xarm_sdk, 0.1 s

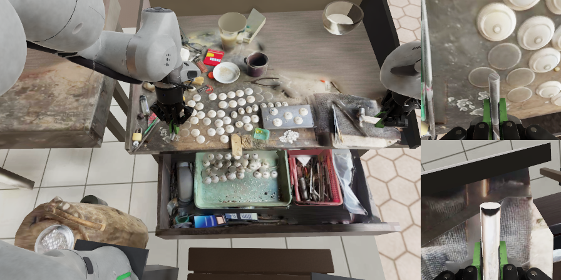R 502 -414 39, -2 3 -100, -100 7 2, 20. L 431 199 20, -36 0 -93, -11 -99 4, 9. Camera 70 -3 706, 43 11 -90, 12 -99 -6
right.set_servo_cartesian([501.6, -413.6, 39.1, 178.6, 1.6, -94.3])
right.set_gripper_position(191)
left.set_servo_cartesian([430.9, 198.5, 20.0, 177.3, 21.0, -7.4])
left.set_gripper_position(92)

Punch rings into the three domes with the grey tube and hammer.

right.set_servo_cartesian([507.9, -417.3, 38.2, 179.7, -0.1, -94.7])
right.set_gripper_position(0)
left.set_servo_cartesian([435.6, 205.0, 17.7, 179.8, 20.1, -6.1])
left.set_gripper_position(0)
